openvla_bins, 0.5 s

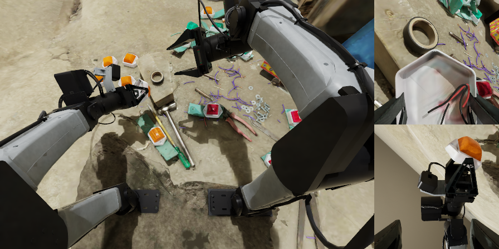R -31 -175 396, -92 11 37, 26 88 39, 62. L -165 -115 510, 60 -43 67, 75 1 -67, 54. Camera 563, 1 -37 -93

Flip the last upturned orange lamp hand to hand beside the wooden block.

129 127 125 113 131 130 159 152 113 99 148 178 106 35
